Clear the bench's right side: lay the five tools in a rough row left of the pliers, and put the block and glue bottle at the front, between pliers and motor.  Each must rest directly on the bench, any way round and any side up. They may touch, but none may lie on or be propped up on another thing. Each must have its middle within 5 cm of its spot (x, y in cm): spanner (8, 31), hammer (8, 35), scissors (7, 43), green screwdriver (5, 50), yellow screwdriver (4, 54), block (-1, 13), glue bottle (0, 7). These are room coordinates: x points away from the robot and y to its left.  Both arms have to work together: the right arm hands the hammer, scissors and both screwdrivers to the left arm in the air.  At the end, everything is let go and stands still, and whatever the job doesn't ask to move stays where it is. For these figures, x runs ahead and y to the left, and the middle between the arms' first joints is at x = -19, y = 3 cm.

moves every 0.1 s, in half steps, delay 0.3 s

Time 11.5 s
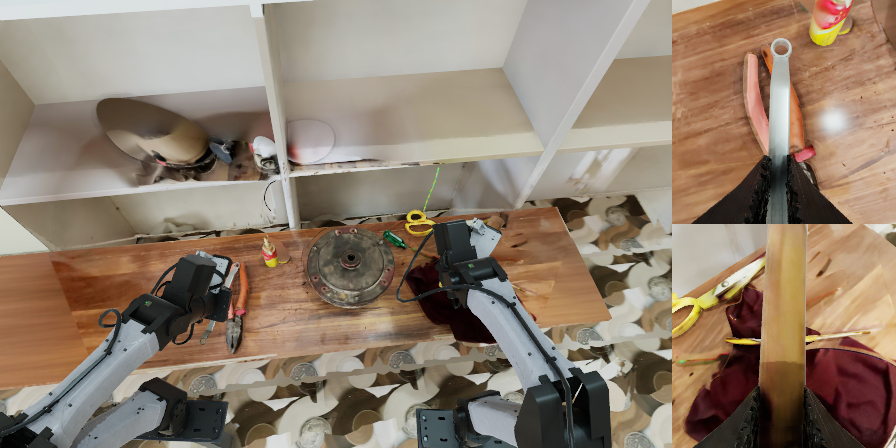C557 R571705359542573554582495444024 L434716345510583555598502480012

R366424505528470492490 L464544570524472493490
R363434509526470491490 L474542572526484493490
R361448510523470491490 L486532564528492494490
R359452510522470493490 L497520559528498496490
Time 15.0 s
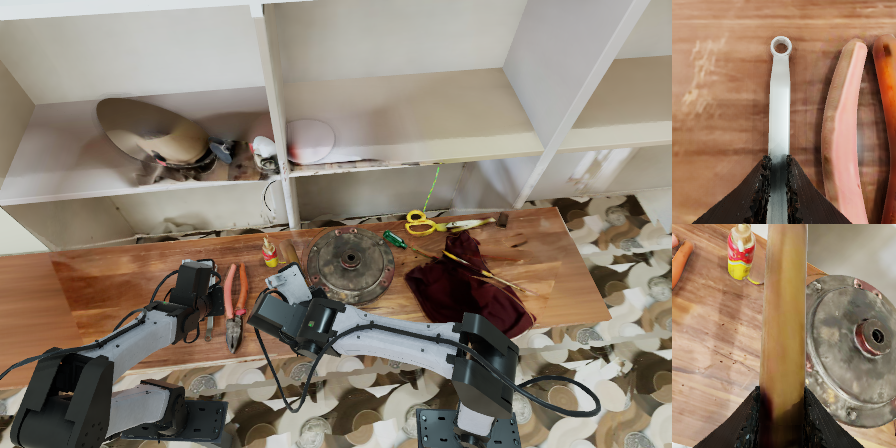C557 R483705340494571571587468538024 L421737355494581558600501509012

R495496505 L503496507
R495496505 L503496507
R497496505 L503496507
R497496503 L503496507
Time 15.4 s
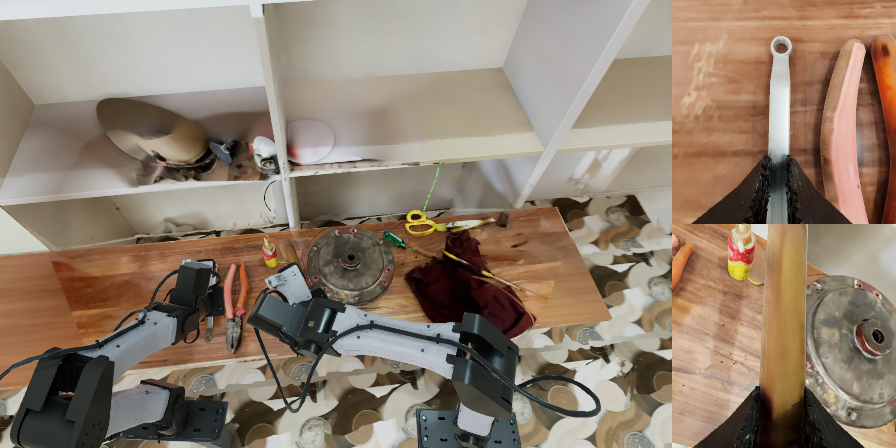C557 R483705340494571571587469538024 L421737355494581558600502508012

R497498503 L503496507
R499498504 L501498506
R499498504 L501498504
R499498504
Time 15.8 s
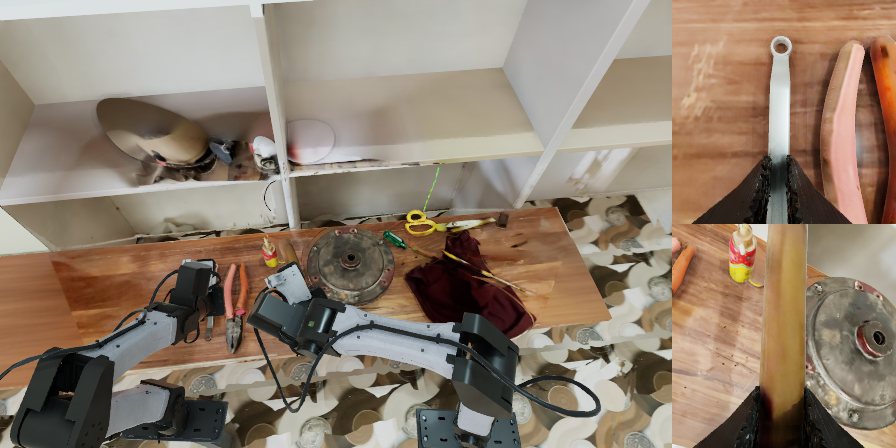C557 R482705340494570571587469538024 L421737355494581559600502508012

R499498504
R499496504
R499496504
R499496504
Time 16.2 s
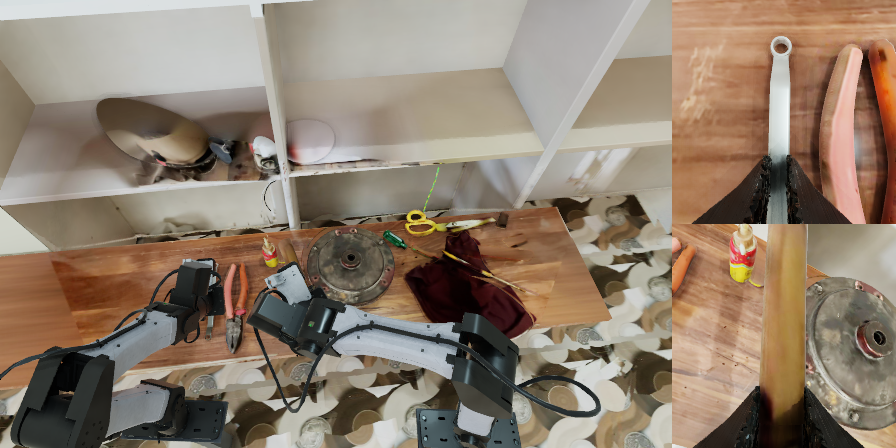C557 R482705340494570571587469538024 L421737356494580559600502508012

R499496504
R501496504 L500498500500500498518
R501496504 L500498500500500498518
R501496504 L500498500500500498515
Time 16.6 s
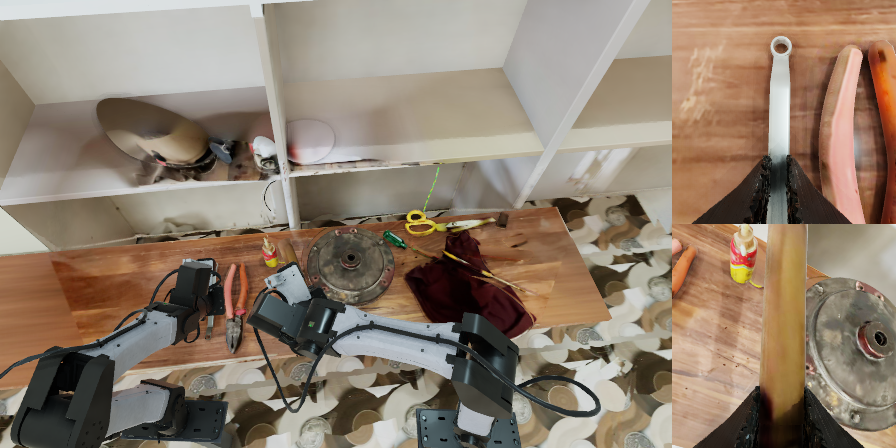C557 R482705340493570571587470538024 L421737356494580559600501508012

R501496504
R502496502
R502498502
hold
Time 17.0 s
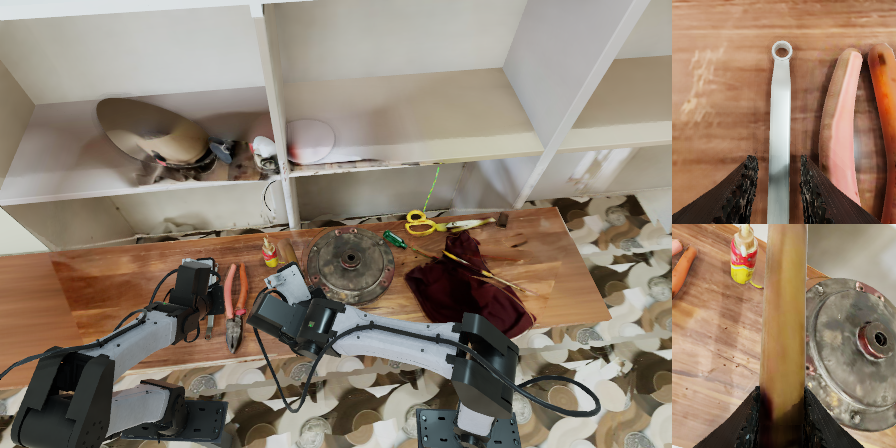C557 R482705340493570571587470538024 L421737356494580560600501508029

hold
L500494498
L500488498
L501478496
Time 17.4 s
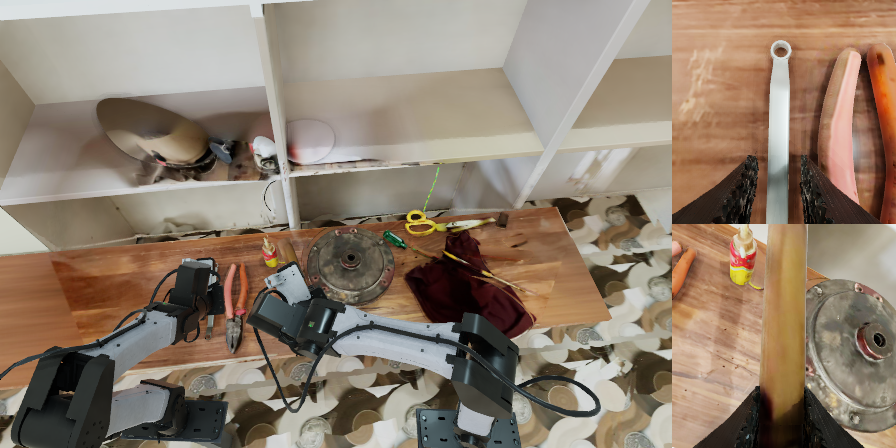C557 R482705340493570572587469538024 L421737356495580560600500508029

L501470494
L508448492494498499505
L516428493491498496505
L534404495484496488508
L550396486473494482506
